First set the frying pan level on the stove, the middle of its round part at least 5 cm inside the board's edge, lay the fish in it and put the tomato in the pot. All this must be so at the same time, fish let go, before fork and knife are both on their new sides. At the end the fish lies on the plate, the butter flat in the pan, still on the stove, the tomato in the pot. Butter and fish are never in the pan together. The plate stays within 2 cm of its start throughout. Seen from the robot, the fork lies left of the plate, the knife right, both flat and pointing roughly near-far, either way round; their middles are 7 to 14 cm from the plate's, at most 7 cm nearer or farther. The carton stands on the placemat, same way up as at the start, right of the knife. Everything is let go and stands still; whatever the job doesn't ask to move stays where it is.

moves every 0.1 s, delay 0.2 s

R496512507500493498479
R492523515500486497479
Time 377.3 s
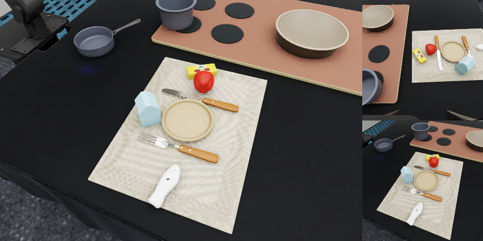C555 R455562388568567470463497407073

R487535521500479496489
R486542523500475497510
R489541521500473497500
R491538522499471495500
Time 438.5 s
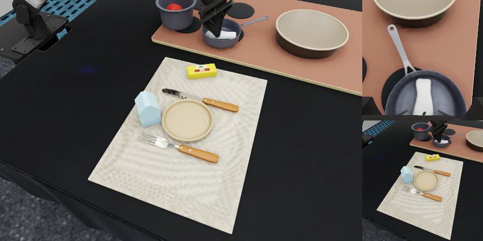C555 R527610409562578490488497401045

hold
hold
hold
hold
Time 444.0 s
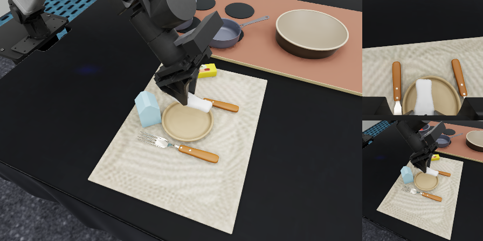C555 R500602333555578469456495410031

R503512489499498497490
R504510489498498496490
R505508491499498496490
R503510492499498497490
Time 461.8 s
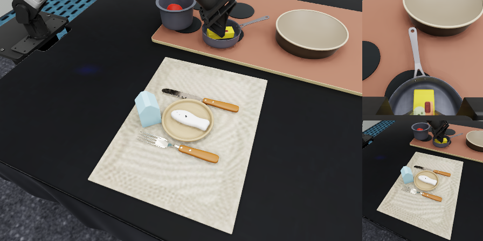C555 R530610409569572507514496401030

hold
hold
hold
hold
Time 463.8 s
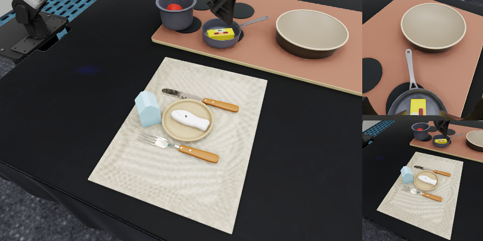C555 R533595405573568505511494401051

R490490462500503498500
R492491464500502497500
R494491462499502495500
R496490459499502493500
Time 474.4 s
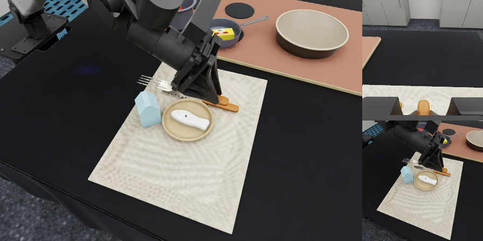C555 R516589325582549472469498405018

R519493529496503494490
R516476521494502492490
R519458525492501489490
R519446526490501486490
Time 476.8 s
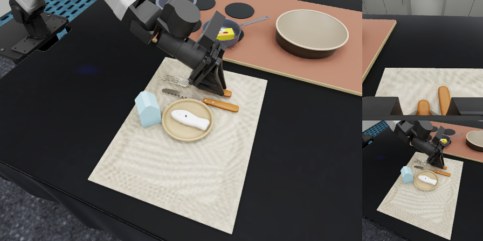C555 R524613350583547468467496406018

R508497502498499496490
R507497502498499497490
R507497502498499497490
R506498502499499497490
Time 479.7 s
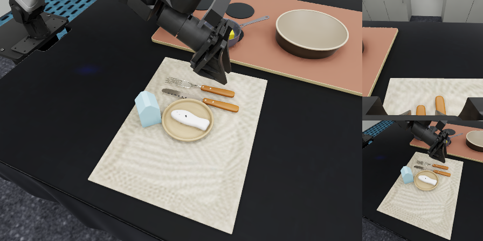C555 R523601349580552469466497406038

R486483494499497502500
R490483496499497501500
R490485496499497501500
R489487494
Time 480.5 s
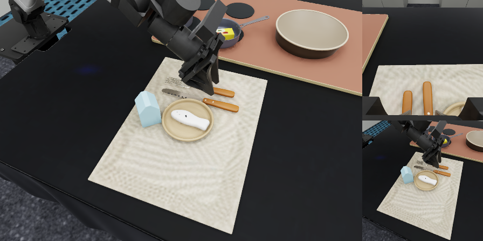C555 R516605345575559470465497406038

R493486495498498500500
R496481495497498499500
R497480495497498498500
R497480496497498498500
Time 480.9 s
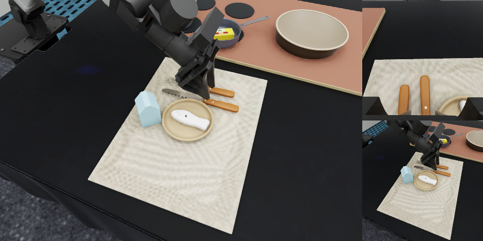C555 R514608344574561471465497406038

R497480495497498498500
R497481496498498498500
R497481496
R498484498
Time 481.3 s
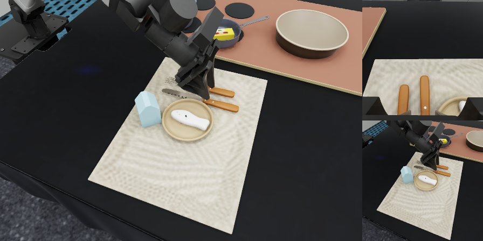C555 R514607344574560471466496406038

R500490501
R500498503
R500504503
R500505502
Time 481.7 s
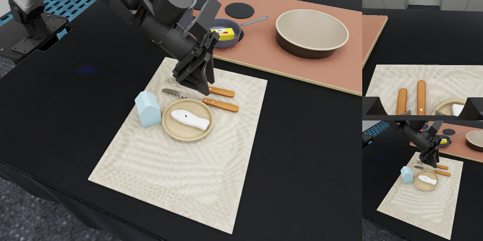C555 R514602342576558470467495406038

R501504502
R502503501
R502503501
R502503501
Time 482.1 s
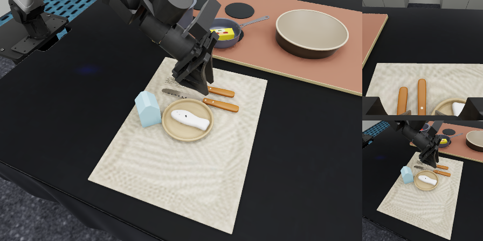C555 R513602343576559471467496406038

R502502501
R502502500
R502502499
R501502499
R501503500
R500505500
R500505500
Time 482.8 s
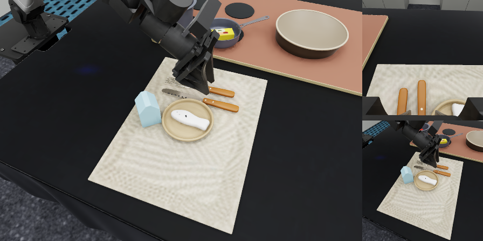C555 R513601343576558471467496406038

R500505500
R500505500
R510509497
R520513495500499501500
R524519493
R520528498502498503500
R510529504503498505500
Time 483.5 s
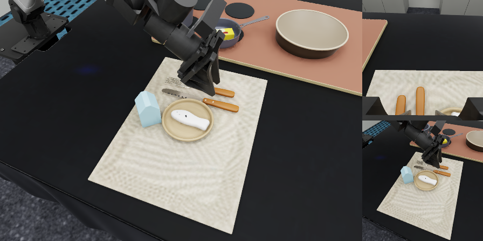C555 R518600340577555470467495406038

R506528506503498505500
R505525507502498504500
R507520505501498502500
R507519505
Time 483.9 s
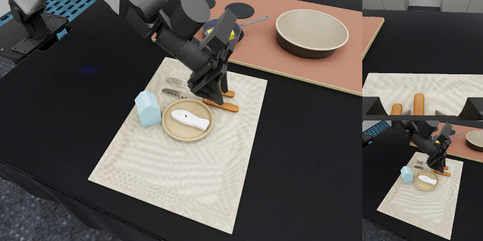C555 R522606338577557471467495406038

R506519505
R506518505
R506515505
R508514504
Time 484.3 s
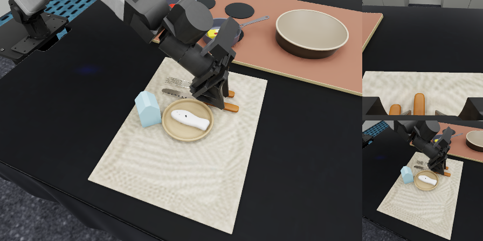C555 R523610338576558471468496405038

R509513504
R508510503
R506509504
R505507504
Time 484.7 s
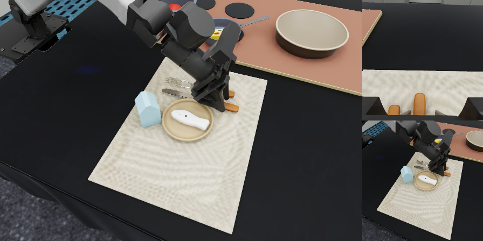C555 R524612338576559472468496405038

R504507504
R504507504
R504507504
R504506504
R503505503
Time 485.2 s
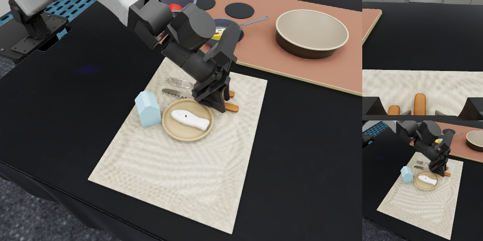C555 R524613338576559472468496405038

R503502501
hold
R501498498
R500498498
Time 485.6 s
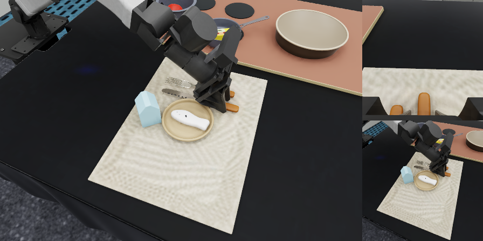C555 R525615340576559473469496405038

R500498498
R500498499
hold
hold
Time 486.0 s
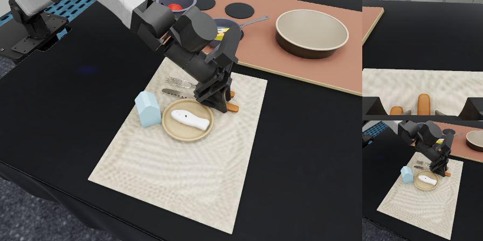C555 R525615339576558472469496405038

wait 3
R499500499500501501462
R499500499500501501462
R498501500501501501476
R497505500501501502484
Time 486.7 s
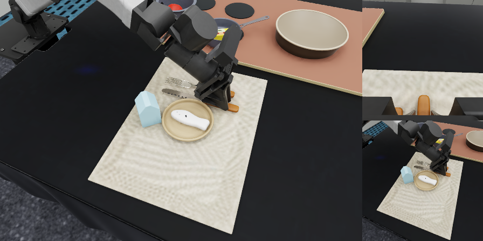C555 R526614339577558472469495405021

R496506501501501502484
R496506501501501502484
R496487501
R494469501
R491445502
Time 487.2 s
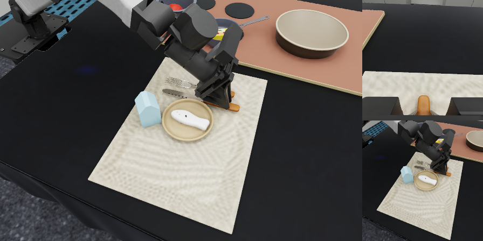C555 R526613339577558472469495405017

R489426503
R479421499499503499490
R480432499499503498490
R475424493498503497490
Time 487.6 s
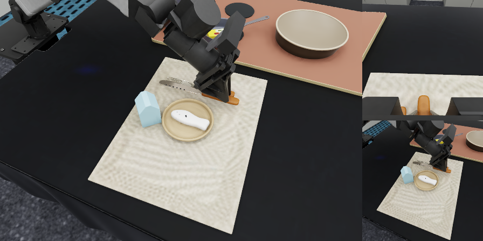C555 R524607340575561474469496405017

R471431479497504495490
R465439468497505495490
R461446461497505495490
R470456471497503496490
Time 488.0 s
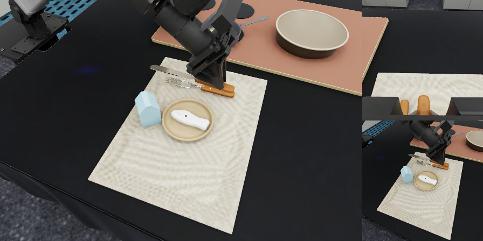C555 R519596339573563473468497405017

R472463476497501497490
R474464479497500496490
R472461476497500495490
R478461482497499495490
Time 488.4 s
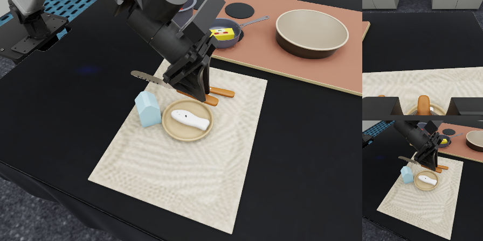C555 R509592327571563468461496408017

R472462476497500495490
R470463473496501495490
R470462471496501495490
R476474471495501495490
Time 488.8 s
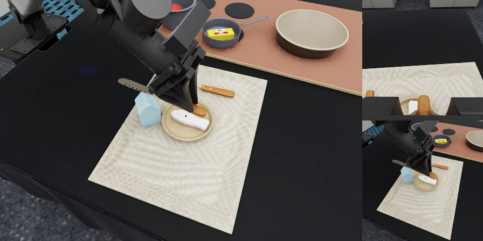C555 R502592319570563468460498408017

R484485472495501495490
R493491478495500495490
R504505482495499495490
R511519484496499495490
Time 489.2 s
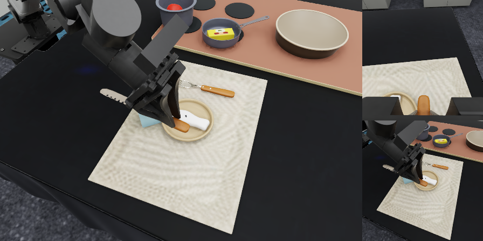C555 R493592310569563465457497410017

R512528484497499496490
R511538486
R508538488
R507530489498499497490
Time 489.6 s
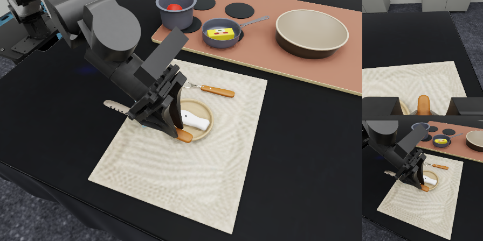C555 R495596307571560463456496410017

R506521490498499497490
R506514490497499496490
R505510491497499496490
R505508491497499496490
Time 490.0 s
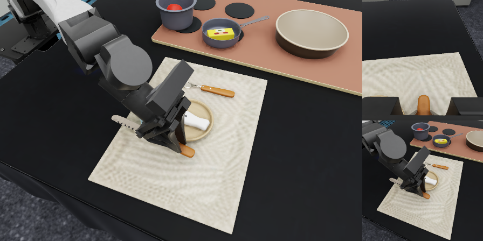C555 R497608305570562464457497410017

R504507493497499497490
R502509494498500497490
R501511494
R501511494
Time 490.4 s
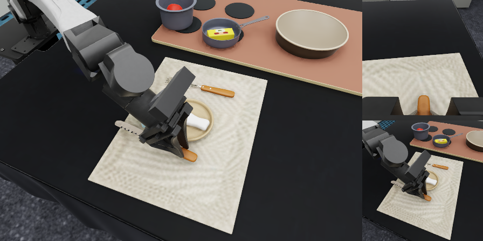C555 R498610304571560463457496410017

R502510494
R501508494
R500506495
R500505496
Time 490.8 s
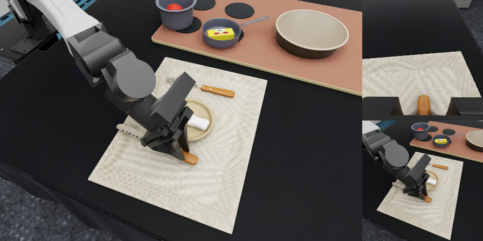C555 R498613304571560463457496410017

R500504496
R499504496
R499504496
R499504497
